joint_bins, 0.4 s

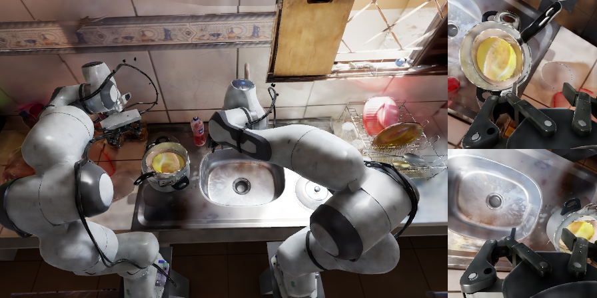R joints 26 -15 3 -135 15 123 6, 390 -33 283, -5 20 -98, -24 95 20, 79. L joints 5 -5 2 -122 -2 101 -22, 443 353 280, -27 -8 -96, -47 88 6, 79. Camera -148 -33 1152, 53 -1 -85, -4 -100 -2

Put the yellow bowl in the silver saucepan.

128 128 128 128 128 128 128 230 129 128 127 127 128 128 128 229
